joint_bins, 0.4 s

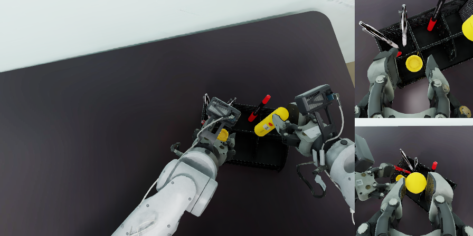R joints -86 -53 91 -129 -39 15 57, 452 -216 264, 77 36 -52, 26 -93 -26, 31. L joints 49 -83 -34 -88 61 13 -52, 472 -104 140, 54 -49 -69, -67 -74 0, 40. Camera 234 58 1164, 28 -6 -96, -21 -98 0

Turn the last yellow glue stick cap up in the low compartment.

128 128 128 128 128 128 128 0 130 127 129 134 129 126 134 84
